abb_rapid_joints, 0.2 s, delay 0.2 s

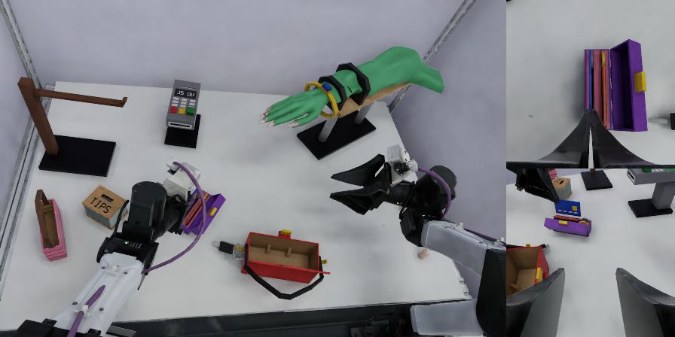R joints -6 79 31 51 -77 5, 300 -167 205, 31 95 3, 95 -31 -1, 50. L joints -16 65 24 15 15 5, 307 175 105, 76 -49 -43, -54 -84 0, 2. Camera -118 200 859, 56 -21 -80, -11 -98 18
T_ROB_R: MoveAbsJ [-5.6,78.8,30.9,51.1,-77.1,4.5], vmax, fine, tool0;
T_ROB_R: g_MoveTo 49.9;
T_ROB_L: MoveAbsJ [-16.5,64.8,24.4,14.8,15.1,5.4], vmax, fine, tool0;
T_ROB_L: g_MoveTo 2.1;

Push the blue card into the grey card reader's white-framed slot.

T_ROB_L: MoveAbsJ [-16.5,64.8,24.2,15.4,15.4,5.4], vmax, fine, tool0;
T_ROB_L: g_MoveTo 0.0;
